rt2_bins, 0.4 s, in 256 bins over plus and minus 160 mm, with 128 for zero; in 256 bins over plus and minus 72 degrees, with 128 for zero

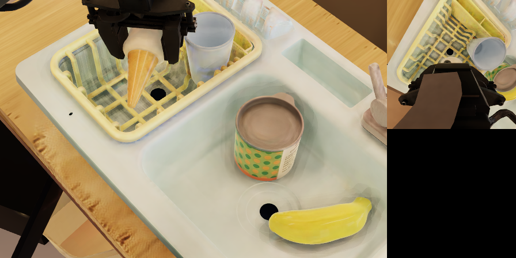R 283 142 94, 7 -6 -100, 66 -75 9, 41. Camera 73 -207 528, 35 46 -82, 79 -61 0

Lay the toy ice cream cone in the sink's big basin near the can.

0 129 127 128 128 128 128 120
